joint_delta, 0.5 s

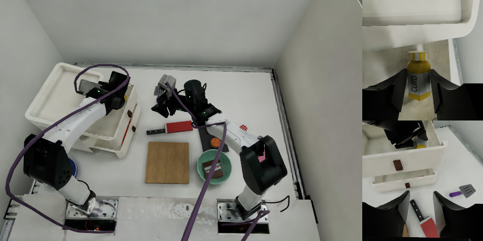R joints 34 99 70 13 -35 -9, 371 53 236, 34 91 -26, 94 -35 -1, 40. L joints -20 97 80 -40 -42 -91, 427 243 196, 60 49 -63, 80 -28 54, 40. Camera -89 -42 963, 47 0 -88, 3 -100 2

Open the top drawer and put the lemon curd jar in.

R497477490479503494501 L510500482526516510515
